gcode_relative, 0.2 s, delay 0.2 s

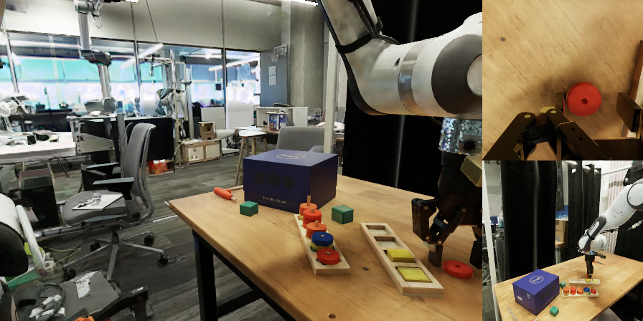R 574 -215 20, -3 1 -100, -71 70 3, 54. Camera 73 -311 269, 63 75 -20, 76 -65 -3

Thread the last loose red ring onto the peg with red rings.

G91 G1 X0.0 Y-0.1 Z0.4 A0.0 B0.0 C0.0 S54.3
